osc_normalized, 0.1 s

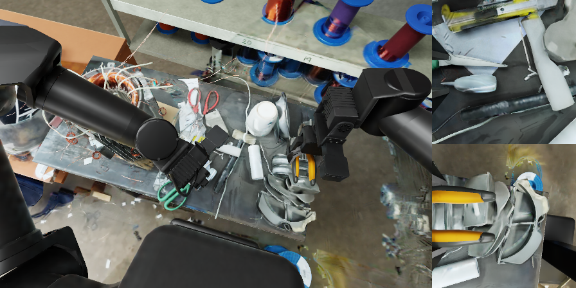R 391 -183 140, -25 -3 -97, -13 99 0, 68. L 276 103 74, 5 -2 -100, -42 -91 0, 33. Camera 165 11 751, 32 9 -94, 27 -96 0

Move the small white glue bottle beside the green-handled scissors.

[0.000, 0.000, 0.000, 0.000, 0.000, 0.000, 0.49, -0.051, 0.078, 0.109, -0.007, 0.010, -0.052, 0.37]
